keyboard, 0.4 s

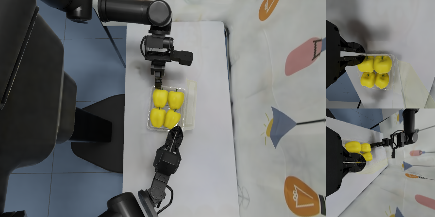R 47 711 54, 31 47 82, 93 0 -36, 0. L -27 840 266, -3 93 -36, -9 -36 -93, 9. Camera 889, -1 98 19, 100 1 0

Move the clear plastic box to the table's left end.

R> d17 s1 k1 e1 j2 L> a1 i9 l1 x9
